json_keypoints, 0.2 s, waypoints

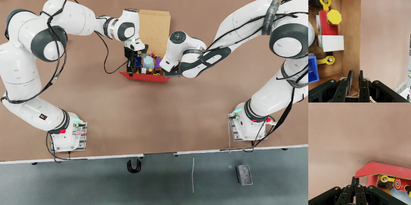R 270 -105 78, 2 1 -100, -5 100 1, 3. L 276 139 80, -57 10 -82, -80 15 57, 19. Camera -255 16 1139, 31 0 -95, -6 -100 -1
{"right": {"points": [267.7, -105.4, 197.6, 270.5, -116.3, 77.5, 269.4, -93.1, 77.7]}, "left": {"points": [344.2, 126.1, 178.1, 260.8, 141.4, 91.0, 291.9, 135.7, 68.9]}}

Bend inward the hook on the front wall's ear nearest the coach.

{"right": {"points": [276.4, -93.3, 196.6, 278.7, -103.4, 76.6, 273.2, -84.2, 76.6]}, "left": {"points": [344.5, 129.0, 177.2, 261.7, 144.7, 89.7, 292.0, 139.3, 68.2]}}
